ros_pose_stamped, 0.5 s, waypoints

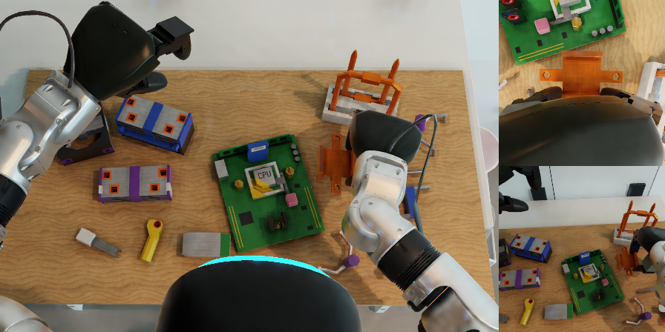R 348 -107 52, -1 30 -95, 100 5 1, 40, tips -31 60 136, -31 107 128, -56 40 57. L 379 130 226, 41 -39 -82, 56 -60 57, 27, tips 2 65 132, 5 99 134, 43 42 57. Camera 0 0 859, 38 4 -92, 9 -100 -1
right_pose: {position: {x: 0.3481, y: -0.1068, z: 0.0519}, orientation: {x: -0.683, y: -0.715, z: -0.107, w: 0.107}}
right_gripper: {position: 0.0396}
right_thumb: {thumb_x: -0.0310, thumb_y: 0.0599, thumb_z: 0.1361}
right_index: {index_x: -0.0313, index_y: 0.1067, index_z: 0.1279}
right_middle: {middle_x: -0.0563, middle_y: 0.0404, middle_z: 0.0568}
left_pose: {position: {x: 0.3792, y: 0.1300, z: 0.2260}, orientation: {x: 0.886, y: 0.356, z: 0.123, w: 0.270}}
left_gripper: {position: 0.0270}
left_thumb: {thumb_x: 0.0022, thumb_y: 0.0654, thumb_z: 0.1315}
left_index: {index_x: 0.0046, index_y: 0.0995, index_z: 0.1341}
left_middle: {middle_x: 0.0435, middle_y: 0.0421, middle_z: 0.0571}

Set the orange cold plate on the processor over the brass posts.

right_pose: {position: {x: 0.3080, y: -0.0625, z: 0.1186}, orientation: {x: -0.542, y: -0.718, z: -0.368, w: 0.236}}
right_gripper: {position: 0.0000}
right_index: {index_x: -0.0313, index_y: 0.1068, index_z: 0.1279}
left_pose: {position: {x: 0.3792, y: 0.1303, z: 0.2258}, orientation: {x: 0.886, y: 0.356, z: 0.124, w: 0.270}}
left_gripper: {position: 0.0328}
left_thumb: {thumb_x: 0.0019, thumb_y: 0.0663, thumb_z: 0.1313}
left_index: {index_x: 0.0045, index_y: 0.0987, index_z: 0.1339}
